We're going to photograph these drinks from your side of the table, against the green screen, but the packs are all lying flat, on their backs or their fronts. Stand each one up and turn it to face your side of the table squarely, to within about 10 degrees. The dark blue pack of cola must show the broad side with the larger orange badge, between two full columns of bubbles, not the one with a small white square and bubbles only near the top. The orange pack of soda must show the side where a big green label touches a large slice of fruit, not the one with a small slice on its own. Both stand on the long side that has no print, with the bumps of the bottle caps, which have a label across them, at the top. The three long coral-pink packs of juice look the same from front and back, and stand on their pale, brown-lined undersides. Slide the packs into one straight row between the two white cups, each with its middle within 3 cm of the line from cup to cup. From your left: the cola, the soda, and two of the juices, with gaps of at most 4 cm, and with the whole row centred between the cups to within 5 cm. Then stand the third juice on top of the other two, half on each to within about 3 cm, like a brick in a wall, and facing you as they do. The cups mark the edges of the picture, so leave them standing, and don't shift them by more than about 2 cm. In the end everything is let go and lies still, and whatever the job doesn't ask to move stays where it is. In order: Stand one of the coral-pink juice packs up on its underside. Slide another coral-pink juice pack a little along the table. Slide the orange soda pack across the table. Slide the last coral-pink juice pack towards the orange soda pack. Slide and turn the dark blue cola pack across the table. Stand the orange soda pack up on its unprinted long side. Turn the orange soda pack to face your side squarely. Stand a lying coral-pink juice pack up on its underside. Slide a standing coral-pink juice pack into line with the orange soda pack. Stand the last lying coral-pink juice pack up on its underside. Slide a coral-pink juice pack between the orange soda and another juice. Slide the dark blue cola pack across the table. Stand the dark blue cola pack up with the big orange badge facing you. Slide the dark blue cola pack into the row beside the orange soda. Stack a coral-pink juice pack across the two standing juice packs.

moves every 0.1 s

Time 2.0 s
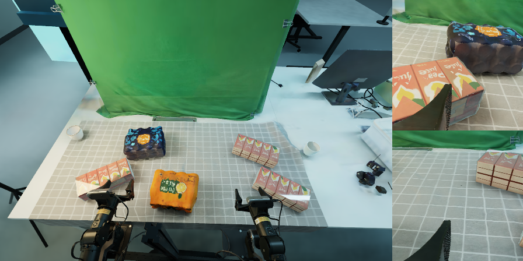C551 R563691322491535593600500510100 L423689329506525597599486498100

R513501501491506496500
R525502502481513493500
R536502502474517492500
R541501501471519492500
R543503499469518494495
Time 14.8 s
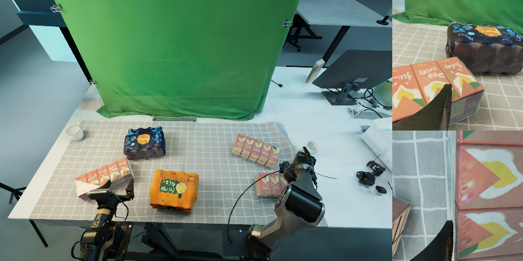C551 R614705335508600500500500400094 L423689329506524597599486498100

R497505485512500503500
R497505486512500503500
R497505486513500503500
R497505486514500503500
R497505486516500503500
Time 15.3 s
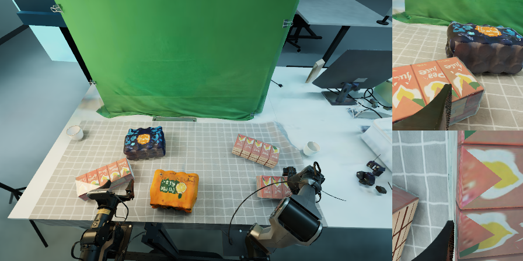C551 R614703330508597523500523403093 L423689329506524597599486498100

R496505486517500503500
R496505485518500502500
R496505485519500502500
R496503483516499503500
R496502481512498505500
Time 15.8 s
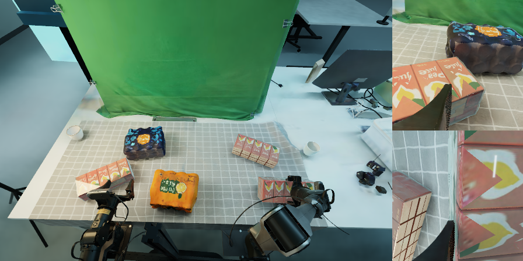C551 R614702325508588547500548412091 L423689329506524597599486498100

R496499478504497507500
R497497474498495508500
R497496471493496506500
R497497469490496503500
R498498469488497501500
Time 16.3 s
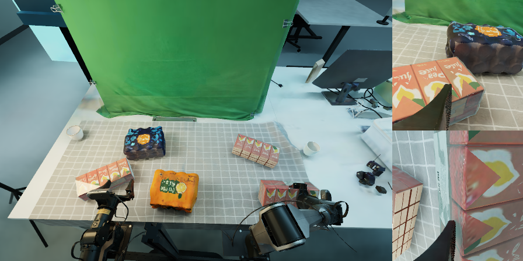C551 R614699315500589546499546411090 L423689329506524597599486498100

R498498468487498501500
R498499467487499501500
R498500467486499501500
R498500478490499501500
R499500489495499500500
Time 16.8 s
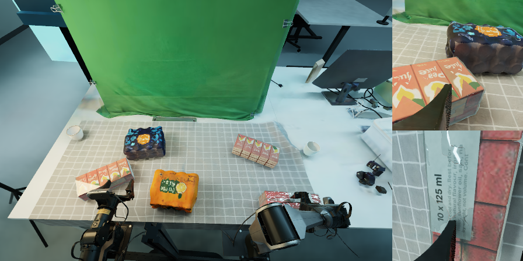C551 R613700303498595530499530405090 L423689329506524597599486498100

R501497498
R502496502
R502496502
R502496502
R502496502
R501496502
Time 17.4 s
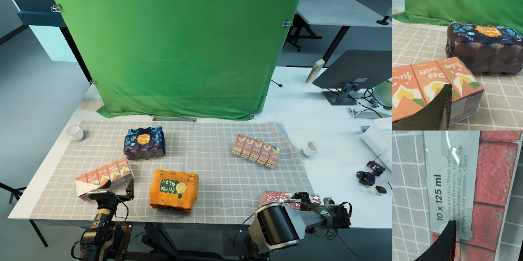C551 R613699303498595530499530405090 L423689329506524597599486498100

R501497502
hold
hold
hold
hold
R499490503493500500514
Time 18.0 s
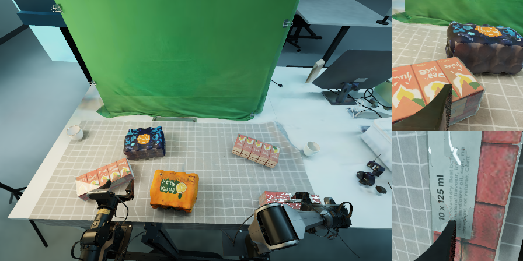C551 R613698303499595530500530405092 L423689329506524597599486498100

R499479504485501499508
R508473518486496495505
R518472528489491491500
R525477542495484490500
R527483550497481490500
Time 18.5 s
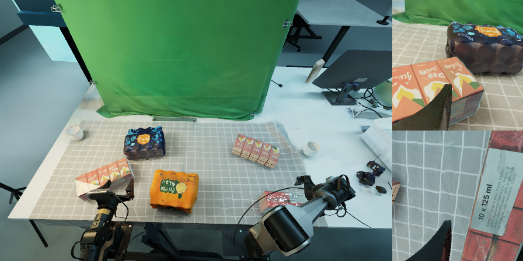C551 R618688313504598519512518402098 L423689329506524597599486498100

R524488555498480492500
R522491559499479492500
R518494563499478492496
R514497564500478491500
R508500566500479491495
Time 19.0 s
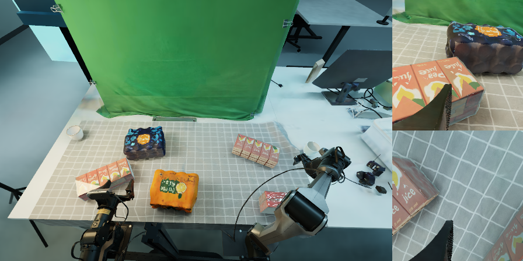C551 R626683337508598521542516411095 L423689329506524597599486498100

R504502566500479492500
R499505567500480492500
R495508566501480492500
R490511565501480492500
R486512564501480493500
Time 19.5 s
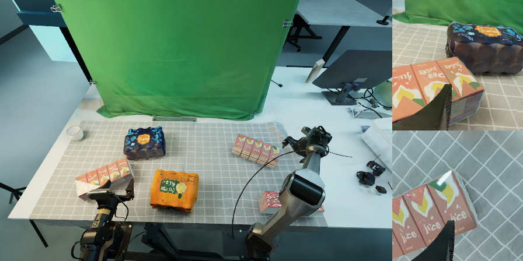C551 R624685367509596525569512429093 L423689329506524597599486498100

R481515563501481493500
R478517561501482493500
R473520558501482493500
R471522556501482494500
R468527552500483494500
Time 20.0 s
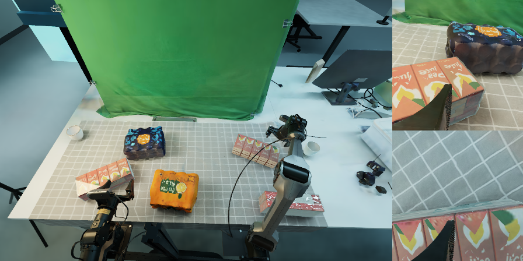C551 R614692389508596528585508448093 L423689329506524597599486498100

R467531549499484495500
R478523532499490496500
R491513517500495497500
R501505506
R505501503
